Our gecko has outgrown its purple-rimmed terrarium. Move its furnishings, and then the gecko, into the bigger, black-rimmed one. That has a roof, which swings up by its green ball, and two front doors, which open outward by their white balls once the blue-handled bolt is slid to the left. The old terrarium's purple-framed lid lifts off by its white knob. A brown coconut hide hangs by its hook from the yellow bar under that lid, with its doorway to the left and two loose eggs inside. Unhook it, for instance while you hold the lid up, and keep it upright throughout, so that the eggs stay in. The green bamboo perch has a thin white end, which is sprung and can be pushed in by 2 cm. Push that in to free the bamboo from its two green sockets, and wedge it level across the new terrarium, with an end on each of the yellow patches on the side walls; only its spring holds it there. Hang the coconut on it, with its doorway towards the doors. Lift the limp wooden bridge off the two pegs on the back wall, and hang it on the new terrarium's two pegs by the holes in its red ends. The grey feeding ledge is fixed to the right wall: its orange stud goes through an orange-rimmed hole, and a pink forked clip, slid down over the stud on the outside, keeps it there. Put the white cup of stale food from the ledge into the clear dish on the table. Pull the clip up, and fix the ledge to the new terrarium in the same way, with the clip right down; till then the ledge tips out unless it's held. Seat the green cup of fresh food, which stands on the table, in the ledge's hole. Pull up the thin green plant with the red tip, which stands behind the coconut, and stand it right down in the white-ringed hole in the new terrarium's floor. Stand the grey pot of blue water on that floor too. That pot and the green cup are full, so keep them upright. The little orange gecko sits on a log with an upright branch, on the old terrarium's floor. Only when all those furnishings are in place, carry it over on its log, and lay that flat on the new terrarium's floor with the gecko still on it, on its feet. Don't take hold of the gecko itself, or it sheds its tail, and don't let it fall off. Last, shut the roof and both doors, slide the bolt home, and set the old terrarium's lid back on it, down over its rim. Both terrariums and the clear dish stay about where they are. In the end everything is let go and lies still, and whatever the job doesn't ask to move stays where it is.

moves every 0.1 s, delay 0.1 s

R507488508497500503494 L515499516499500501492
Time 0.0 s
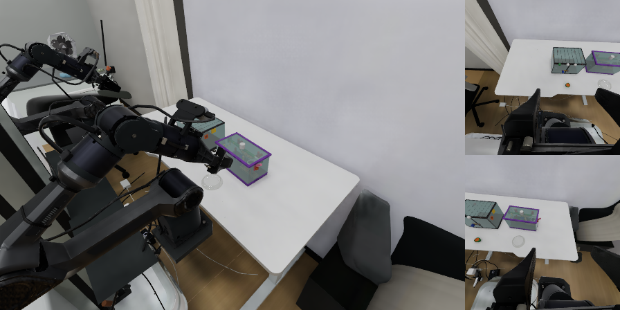C538 R490580355553565555574496433100 L384577461554566552571497430100

R515476515494500506494 L530498531498500502492
R523470524493500507491 L540502543498500502488
R529468530493500507494 L543507547498499501491
R534474536493500507491 L542516544498499502487
R538479539493500507494 L540523542497499503491
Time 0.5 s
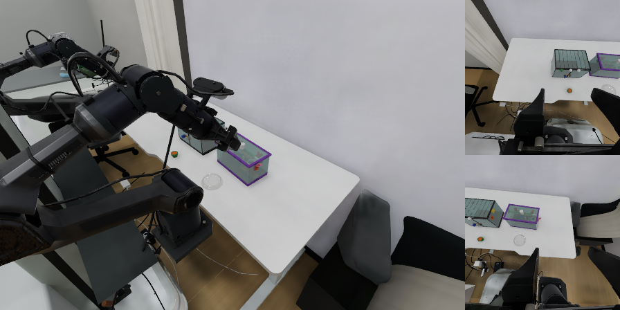C538 R498571363544577547575497434086 L397580475550571549572497431080

R540488546494501508491 L538532534495500503488
R540494551495502509494 L536538529494501503492
R536502558496503510491 L536545518491501502488
R532508561496504510494 L537549510489501502491
R524516564496505509492 L537554498488501501487
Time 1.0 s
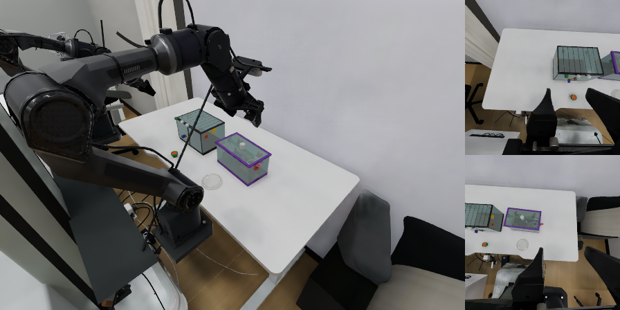C538 R512570384532587538573503432073 L411597486545580540571495430061

R518522566496505508495 L536556491487501501491
R510528566496505507493 L532558483488500500488
R505530564497505506495 L529559479488500501492
R500535562497505505493 L525556478491499499488
R497538560497504504495 L523554478493498498491
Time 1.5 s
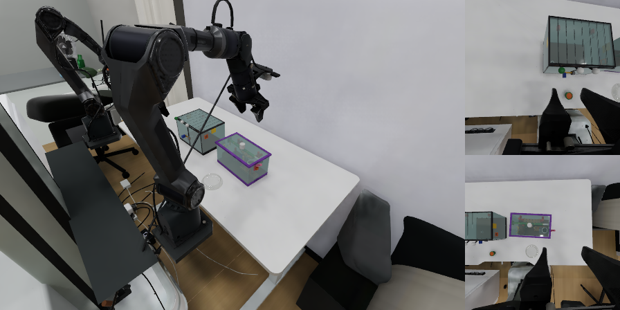C538 R516583409522593528568506427062 L423622479542588523570486430042

R494542556496504503494 L520549482496498495487
R492545554496503502500 L519545486499498493491
R491550550495502502494 L519534493503498489490
R492554547495502502495 L518525499506499487493
R495553538495501502494 L514513503506499488495
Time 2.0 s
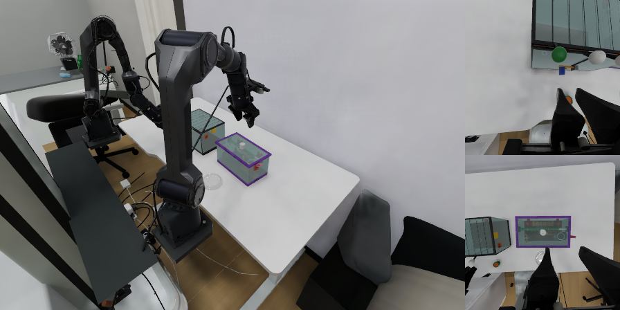C538 R512604430518597519564503423052 L431641473549584523568479430024

R498550531496500501500 L510505504505499491500
R500535521 L506501502503499495500
R501523515499499499500
R502510510
R502503507 L498501499
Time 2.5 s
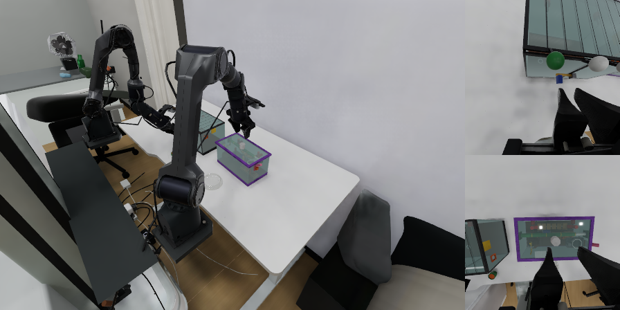C538 R511618437516598513563501422049 L434642475555579527567477429023

R501500505 L498501500
R501500504 L498501500
R501500504
R501500504
R500500504
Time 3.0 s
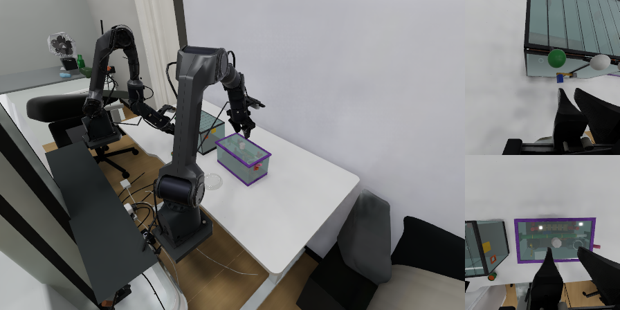C538 R512618437516598514563501423049 L434642475555579527567477430023

R500500502
hold
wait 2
R500520500 L505507504
R501539500500501500500 L510514509
R500543499 L513517511
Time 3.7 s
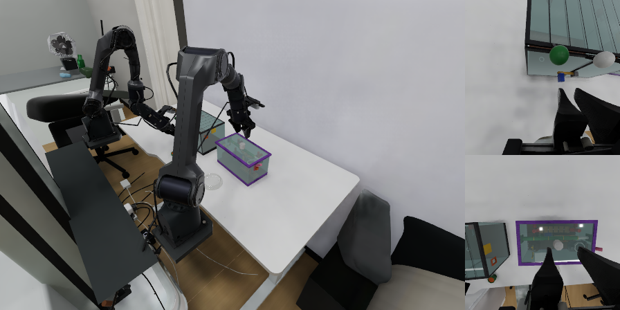C538 R512622439517597516564501423049 L433645475553580527568478430023

R499537496 L517515514
R499523496 L515510510
R499513497 L512507507
R499508496 L504503509
R498505495 L497500513
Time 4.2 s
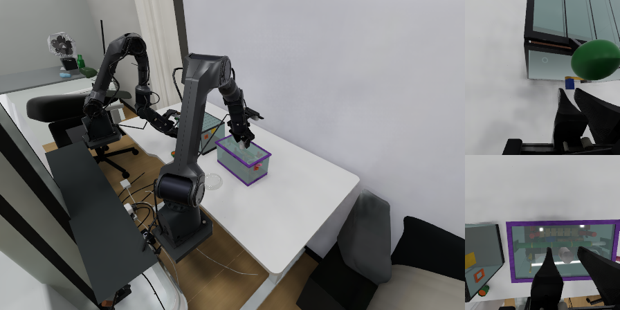C538 R512632439517597516563501422049 L436650478553580527569478431023

R498504495 L494498515
R498504494 L493498515
R498504494 L495499512
R498504495 L496499508
R499503496 L498499504
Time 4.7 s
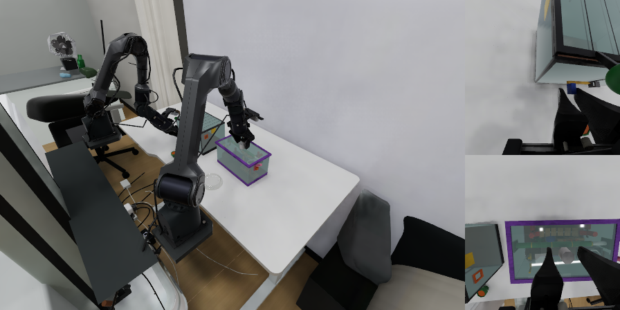C538 R512633439517597515563501422049 L434649483555579527568476431023

R499501498 L499499503
R500501498 L500499502
hold
hold
hold
hold
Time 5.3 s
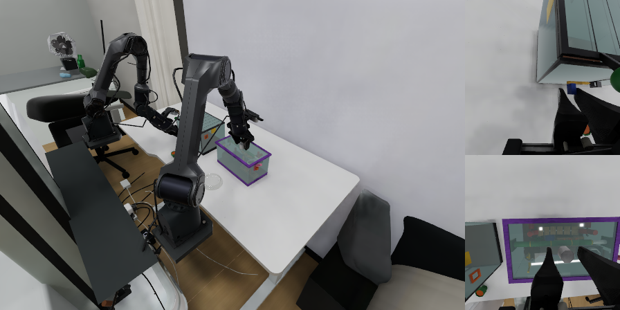C538 R512633438517597515563501422049 L434649483555579527568476430023

hold
hold
hold
R500500500500500500460 L496488492
R500500500501500500460 L491476484499501501500
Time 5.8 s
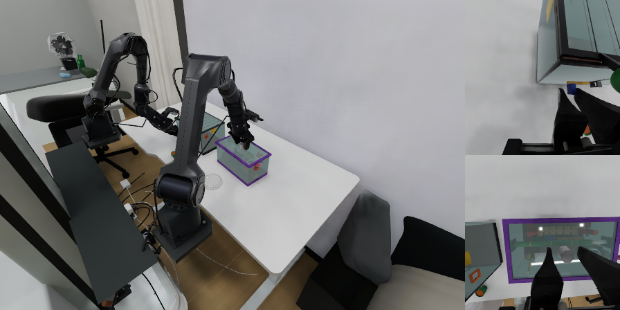C538 R512633438517597515563501422034 L433649483555579527567477430023

R500500500501500500466 L493468481495505513505
R500500500500500500479 L498468480491509525505
R500500500500500500479 L500471481488512535509
R500500500500500500479 L501470482487513538507
R500496500 L503470486487514538509
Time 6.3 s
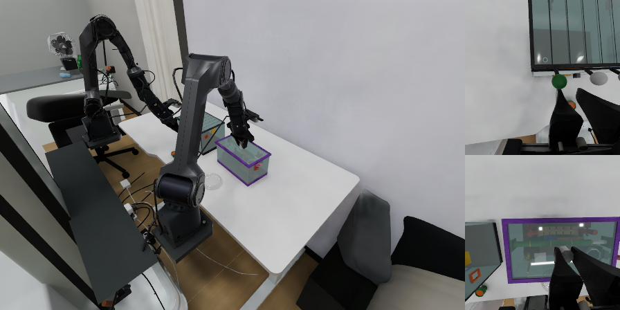C538 R512633438517597515563501422022 L433637478536592516565487425031

R500492500 L505470489487514537507
R500489500 L510481498491510526500
R500486500 L513493505494505516500
R500484500 L510502506496502508500
R500482501 L508502505498501504500
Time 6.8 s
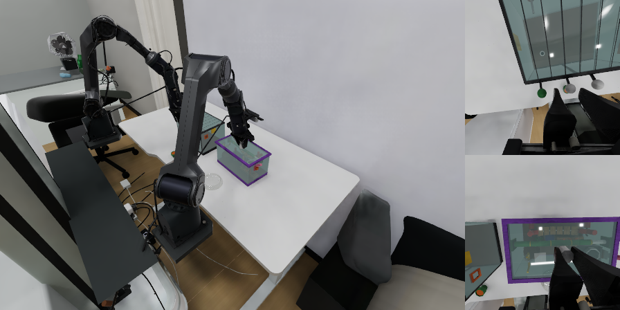C538 R512632438517597515563500423022 L439629479502600502555501417039

R500483501 L504501501
R500485502
R500487503 L500499498
R500488503 L500499498
R500489504 L500499498
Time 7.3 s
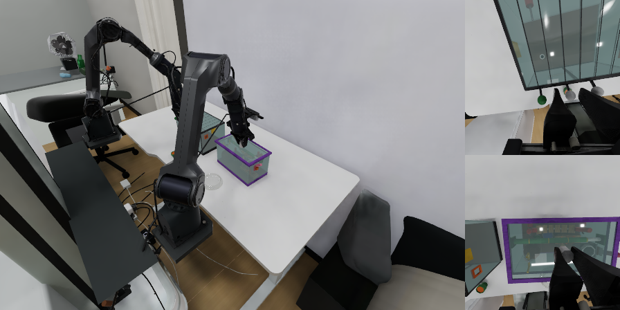C538 R512631437517598513563499423022 L440629480501600502555501417039

R501489504
R501491504
R501493504
R501496502
R501498501
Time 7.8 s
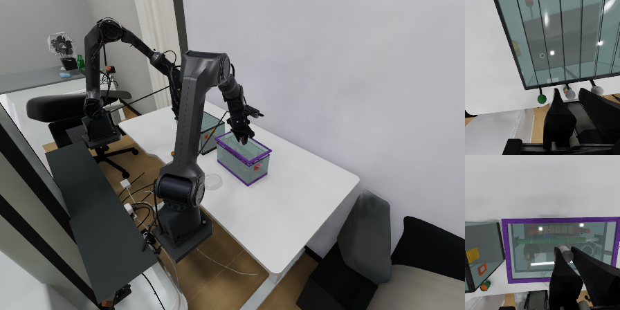C538 R512628438517597514563500422022 L440629480500600501555501417039

hold
hold
hold
R500486500 L500500500500500500471
R500472500 L500500500500500500471
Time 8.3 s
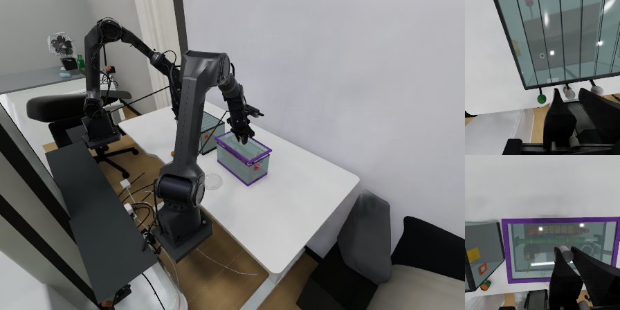C538 R512627438517597515563501423022 L440629480500600501555501417027

R500461500 L500500500500500500483
R500458499 L500500500500500500493
R499459498 L500500500500500500493
R499460497 L500500500500500500493
R500463490 L488500493500511500490
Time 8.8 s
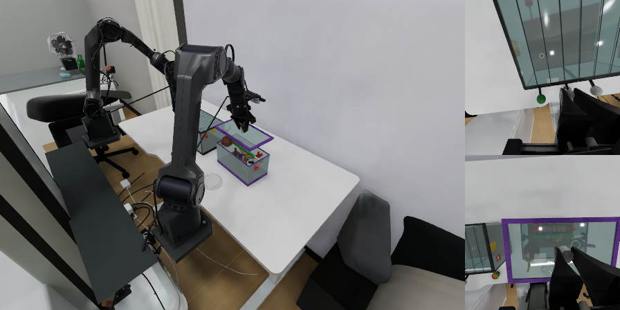C538 R512610438517597515563501422022 L440629480500600501555501417017

R502467483 L475500486500521500490
R504481470 L462500486500528501490
R507494459 L457500490500529501490
R508505451 L456500499500530501504
R509508452 L455500505500531501490
